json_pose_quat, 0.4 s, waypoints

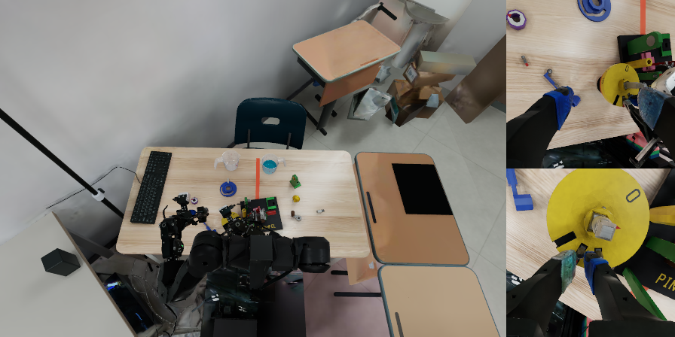R 196 118 87, 29 19 -94, 58 -81 1, 6. L 221 242 211, 57 -34 -75, -1 -91 41, 56. Camera -172 31 1268, 50 0 -87, 3 -100 2
{"right": {"position": [0.196, 0.118, 0.087], "rotation": [0.049, -0.937, -0.301, -0.172], "gripper": 0.006}, "left": {"position": [0.221, 0.242, 0.211], "rotation": [0.202, 0.933, 0.059, 0.293], "gripper": 0.056}}

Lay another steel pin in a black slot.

{"right": {"position": [0.199, 0.119, 0.087], "rotation": [0.048, -0.937, -0.301, -0.172], "gripper": 0.000}}
